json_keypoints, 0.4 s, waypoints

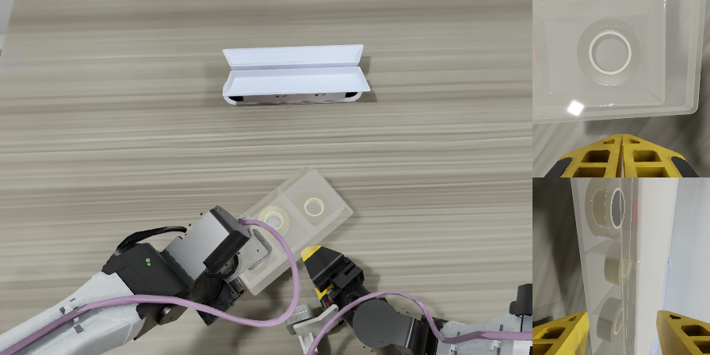R 193 -28 53, 74 57 -37, 27 25 93, 46. L 169 109 64, 17 -26 -95, -80 -60 2, 0. Camera 39 51 766, 39 -2 -92, -4 -100 0
{"right": {"points": [104.4, -95.7, 96.6, 184.1, -35.8, 22.2, 201.8, -19.6, 83.1]}, "left": {"points": [147.7, 141.0, 177.4, 160.6, 103.4, 63.7, 176.6, 115.4, 63.3]}}

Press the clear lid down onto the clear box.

{"right": {"points": [101.1, -97.9, 98.3, 181.9, -38.9, 24.2, 200.6, -24.0, 86.0]}, "left": {"points": [148.2, 140.0, 170.9, 161.6, 105.9, 56.1, 177.6, 118.0, 56.2]}}
